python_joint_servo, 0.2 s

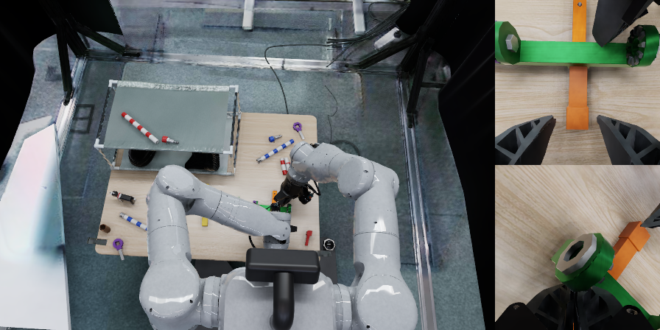R joints -5 -85 -62 -60 -58 -42 -31, 362 -48 22, -36 25 -90, -57 70 42, 0. L joints 20 -75 30 -106 -138 -18 69, 272 -18 45, 27 -1 -96, -2 -100 1, 39. Camera -23 53 1304, 38 2 -92, 5 -100 0
right.servo_j([-0.092, -1.487, -1.090, -1.043, -1.010, -0.730, -0.548])
right.gripper.move(0.000)
left.servo_j([0.347, -1.308, 0.518, -1.858, -2.405, -0.319, 1.206])
left.gripper.move(0.039)

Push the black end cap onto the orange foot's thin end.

left.servo_j([0.282, -1.226, 0.506, -1.992, -2.420, -0.324, 1.242])
